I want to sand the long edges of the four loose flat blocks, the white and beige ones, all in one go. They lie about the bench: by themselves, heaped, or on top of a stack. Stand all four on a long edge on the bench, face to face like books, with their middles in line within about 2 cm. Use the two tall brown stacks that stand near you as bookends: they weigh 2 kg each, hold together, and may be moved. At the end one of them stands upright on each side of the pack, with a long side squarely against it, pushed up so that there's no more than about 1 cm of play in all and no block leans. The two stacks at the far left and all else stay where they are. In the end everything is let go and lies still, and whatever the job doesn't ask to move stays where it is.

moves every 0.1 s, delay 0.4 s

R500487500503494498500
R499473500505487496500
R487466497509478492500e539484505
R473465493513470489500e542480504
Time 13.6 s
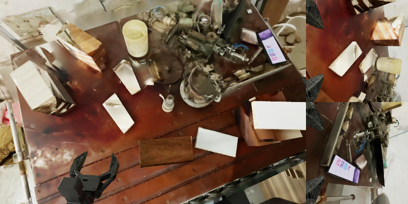C575 R654666327445558560575502567095e662655218 L452669250506558581600495496095e509651148

R464473487513467486500
R458476487513467487500
R453476487513467488500e532477521
R452475488513467489500e535471527
R454480486513466487500
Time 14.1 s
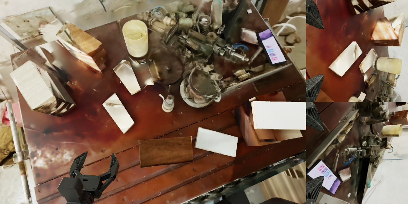C575 R643650324431558543538479590095e675649223 L452669250506558581600495496095e509651148

R453479486514466487500
R451478483514466488500e522461545
R451479481514466489500e522452547
R457486476514466488500
R458488473514466489500
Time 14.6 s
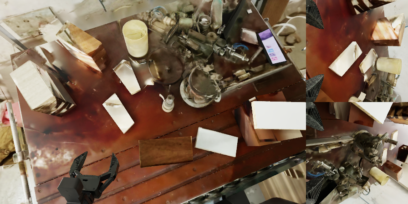C575 R618639317426567512474455586095e687636237 L452669250506558581600495496095e509651148

R459490470514466490500e491463548
R460490468515465491500e479472547
R466494466515465490500
R464495463514465492500
R464498459513464494500e454497536
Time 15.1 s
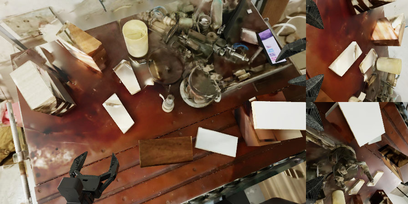C575 R593632302441579486423449540095e687621260 L452669250506558581600495496095e509651148

R467502457513464494500e460481534
R473506457514464492500
R475509458514464492500
R475515458513464492500
R476520459513464492500e443469523
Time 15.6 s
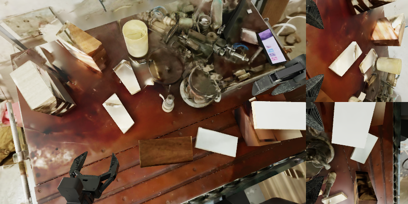C575 R579633284464591477411460480095e671615278 L452669250506558581600495496095e509651148

R478530463513466492500e442479515
R481538468512469492500
R488546477508476494500
R493550486505483496500e473509496
R499551493503489497500e485508497
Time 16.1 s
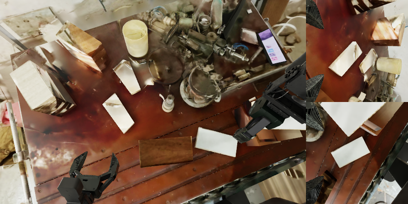C575 R565644261493599487443485419095e646604290 L452669250506558581600495496095e509651148

R501547498503492497500
R501542498502494497500
R502541496500495498500
R501532496500496499500e494501499
R502524496e494492502
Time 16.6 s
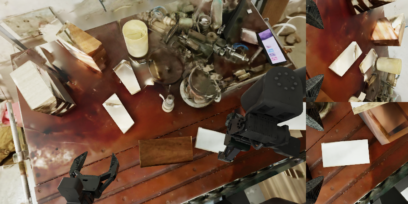C575 R562666255502600497468498405095e630606291 L452669250506558581600495496095e509651148

R500509503
R501502502
hold
hold
hold
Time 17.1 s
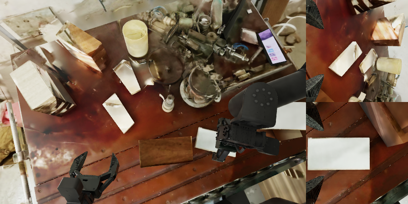C575 R562683255505600499475500403095e628610289 L452669250506558581600495496095e509651148

R500511498 L500490500501503501500
R500521497 L500481500502505502500
R501524495 L506468500505512505500
R501521496e496504498 L515459501507519507500
R501519497e497502499 L520459500508521508500
R501516501 L526461500509522508500
R500510499 L530463500509523508500
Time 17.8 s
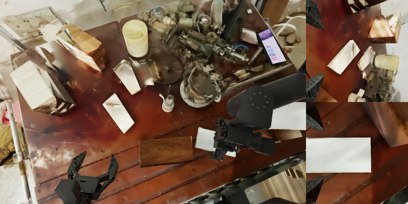C575 R562688255504600500474501403095e627612288 L453663250511556582599497489095e506650148

R501504497 L531462501509523509500
R500501498499500499460 L534464502509523509500e481487495
R500501499500500499460 L537467502509522509500e480484493
R500501500500500500460 L540475500507522509500
R500501500500500500460 L545478501508523509500
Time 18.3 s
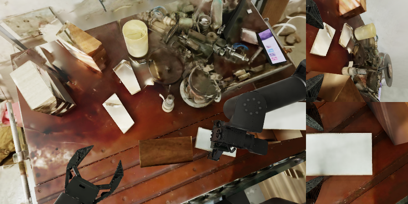C575 R562695254504600499474501403095e627614287 L468643250538546580586514450095e500647147

R500487500499501500460 L547480503509522509495e483488500
R500473500498502500460 L548482503508522509495e480483498
R492459505489512501490 L549490501506522509487
R487453508481521500490 L551491502507521508489
R482448516480525500490 L552491502508521508484e479485509
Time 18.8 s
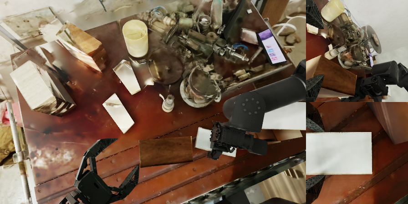C575 R562694253505600498474500403086e627613287 L489627251562542566555537425095e492642148

R480446516479526500490 L552492503508521509488e474480511
R480444517477525500490 L550496502507521509484
R481443519476524501490 L550495501508521509489
R485448519477520502490e514498501 L543495502507519508484
R489453519479517502490e513503499 L538496502506518508489e475478529
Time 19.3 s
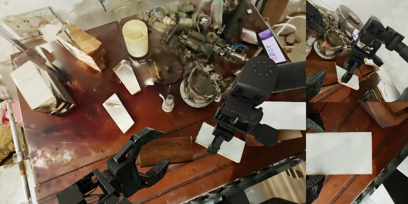C575 R557672254501595468447473419086e632605291 L515621252577544546518554418078e482635151

R491466513481514502490 L525500502505515506487e481482525
R493475509484512502490 L516504502505512505491
R492488500490508501490 L511506503503507504494
R490497494495504501490 L509505502502505502500
R494500493 L505503501501503501500
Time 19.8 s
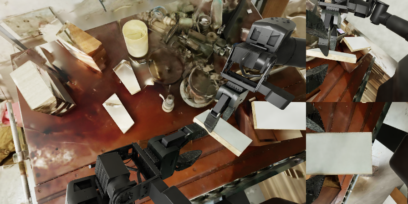C575 R550645261482573434425446461086e638601292 L537619253582551524482564425057e470627163

R498500497 L502501501
hold
R499499499
R499499499
R499499499
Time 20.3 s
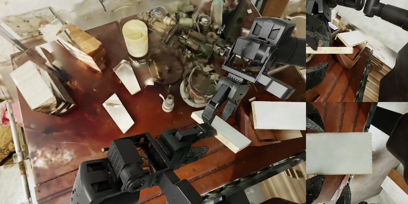C575 R546641261474564427423441476086e640603292 L541621254582554518471566430050e468626170

R499498499
R499498499
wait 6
L507505504
L514510507
L518511506501500500494
L518511505501501500494
L516510503500501500487
L515508503500500499490
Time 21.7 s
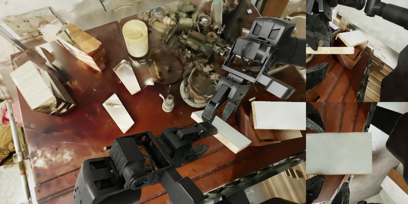C575 R546640261474563427423441476086e640603292 L544624256582555518471566430050e469627171

L509504501501500499487
L504501499500501500491
L502500499500500500464
L501500500500500500468
R500500500500500500514 L501500500500500500479
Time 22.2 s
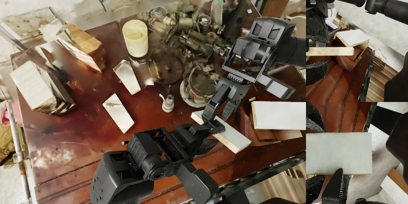C575 R546640261474563427423441476086e640603292 L550628258582555518471566431037e470630174

R500500501500500500509 L500500500500500500482
R504491511501499500507 L500500500500500500482
R509482521502499499505 L500499500500500500482
R519482524513493497500 L500506495500505506490
R529486523523485495500 L500513491499509512490
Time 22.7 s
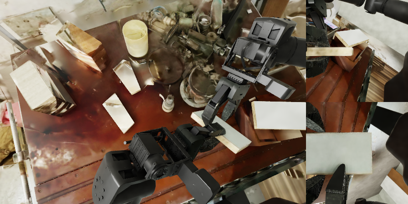C575 R546640261474563427423440476090e640601292 L551629258582555518471566431019e470630175

R539489516528481494500 L508523494499515521490
R546494511529480494500 L515532496499520528490
R553496510529478495500e519458500 L521532496500522531490
R555496510527476495500e521458498 L520533496501522532490e513483571
R558495509525473495500 L519533494503521530490e510472564
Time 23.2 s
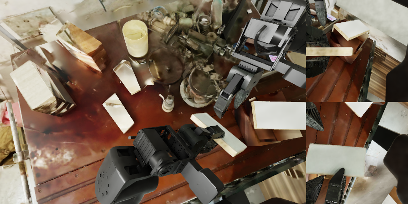C575 R556634270488578439426452453094e640593293 L551634255574566509456559433019e470629181

R558495506522471497500 L513534494504519531490
R553495505518473498500 L509533494503515525490
R547494505516475498500e522464488 L505533496503512519490e513475535
R534498504513478498500e513473490 L500529498501506511490e505483518
R522501504510482498500 L500522499500502504490
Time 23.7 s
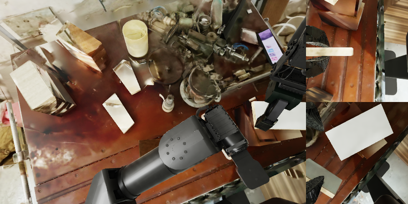C575 R584632272513597482456489411094e648575293 L558653253527596491412521457019e475623212

R511509503506489499500 L499511501
R504515502503495499500 L500503499e495484504
R501511501e497497500 Le495484504
R500504500e498493498 L496499502
R500498504
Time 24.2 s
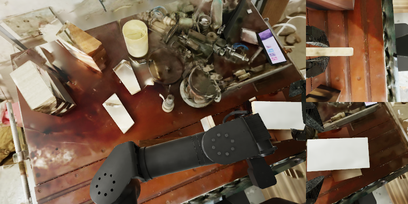C575 R601632273517598510494511401094e656563289 L560667252503600493405500470019e480614225

R501500503
R501500503
R501500503
R500500502
R500500502
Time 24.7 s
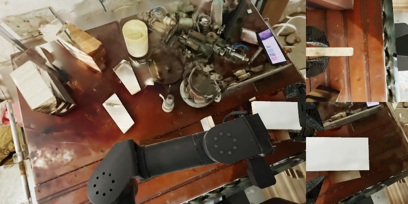C575 R602635273518598511497512401094e655564289 L560668251503600492405500470019e479610226

R501500503
R501500503
R500500502
R500500502
R500500502
R501510502 L500508500
R502520503 L500516500
R502524499 L499520497e498493501
R501523498e498506502 L499520497e498488503
R501519499e498499500 L496514500
R501514503 L497510500
R501509505 L499505500
R501506505 L500503499e499486505
R501504506e499493499 L500503499500500500514e499483506
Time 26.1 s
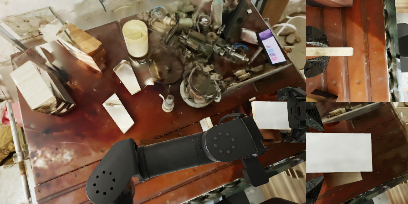C575 R602645273518598512497512401094e654568290 L561675251504600493405501470019e478608226

R501504506498500500500e499493499 L498503499500501501510
R500501508497500500500 L498502499499500501508
R500502507495500500500
R500502503493500500500 Le501490504
R500502500492501500500 Le501488505
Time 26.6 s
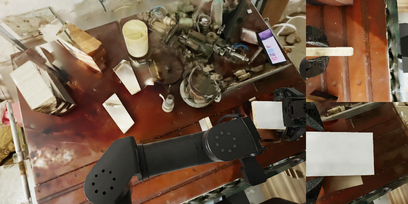C575 R602648275518598511498511401094e654568291 L560676252504600493405501470023e477604228

R500502500495501500460 L499492500
R500502501499501500460 L500484498
R501502501500500500460 L501473500502500496500
R501502501500500500460 L501467501504498492500
R501487501500502501460 L502460503506496486500
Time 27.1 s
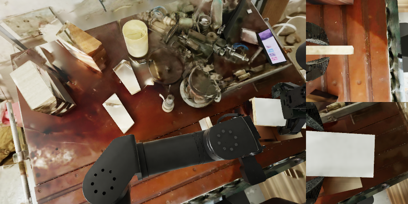C575 R602649276518598500497500400092e654570291 L560675251503600492405501470028e476600227

R501472501499505501490 L504456503507496480500e470490459
R489472500498518504490 L503454504508495479500
R479480498496530507490 L502454503508494479500
R476487497492534509490 L504454503508494479500
R474490497490534510490 L504456505507494480500
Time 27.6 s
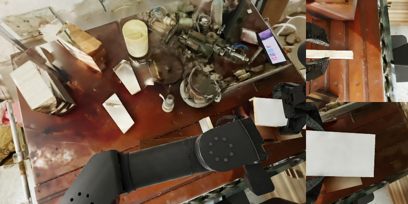C575 R602646275517598497495498400092e655569290 L562659251520598498407518468028e470596220

R474494500484531511490 L505458506506495482509e491501467
R475496501480527513490 L505460507505495484509e494503474
R478499505479525512490 L507465507504496485513
R481500504479522512490 L506470507504496487509
R485501503482518510490e517526495 L505480506503496489512
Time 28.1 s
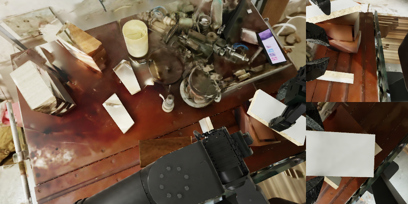C575 R588636272493597475444475421092e666567286 L565633254558580516427559465030e459592196

R488502502485514508490e514523495 L504488504503497490509
R487503496490509505490 L505499502501498494506
R488504494495506502490 L505507503500499497500
R493501494498502501490 L505506501
R499501498 L503504499
